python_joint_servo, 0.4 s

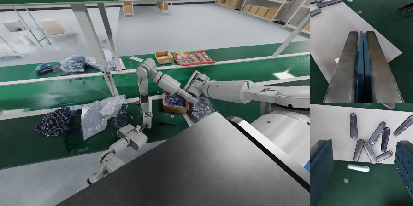R joints -37 88 54 -68 32 112 -30, 462 -184 71, 0 0 -100, 91 -42 0, 44. L joints -89 -105 152 -84 4 36 5, 377 -138 23, 37 -79 -48, -91 -42 -1, 0. Torso joints 196. Base. Head -28 52. Camera 54 -29 689, 55 -31 -78, -49 -87 0
right.servo_j([-0.644, 1.541, 0.944, -1.192, 0.552, 1.947, -0.525])
right.gripper.move(0.044)
left.servo_j([-1.560, -1.840, 2.661, -1.470, 0.069, 0.632, 0.086])
left.gripper.move(0.000)
torso.move(0.196)
base.move(0.000, 0.000, 0.000)
head.move(-0.497, 0.900)

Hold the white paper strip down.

right.servo_j([-0.672, 1.566, 0.927, -1.143, 0.524, 1.884, -0.532])
left.servo_j([-1.558, -1.837, 2.656, -1.444, 0.064, 0.599, 0.092])
